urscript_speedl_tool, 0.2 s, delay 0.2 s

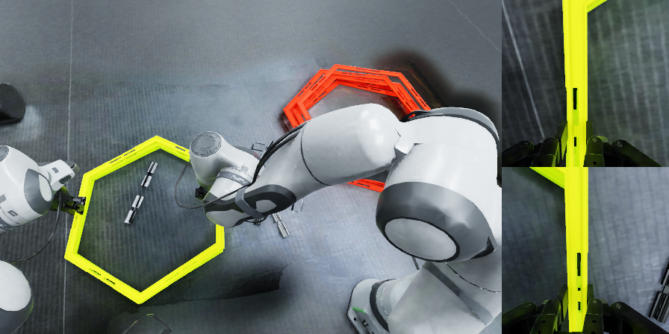R -104 858 315, -1 100 -1, 100 1 6, 24. L -576 875 286, -2 100 -3, 100 2 6, 23. Camera 925, 0 89 46, 100 0 0

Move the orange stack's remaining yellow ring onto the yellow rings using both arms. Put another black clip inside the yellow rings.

speedl(in_tool([0.003, 0.001, 0.026, 0.00, 0.00, 0.00]), a=5) # right
rq_move(255) # right
speedl(in_tool([0.000, -0.002, 0.028, 0.00, 0.00, 0.00]), a=5) # left
rq_move(254) # left
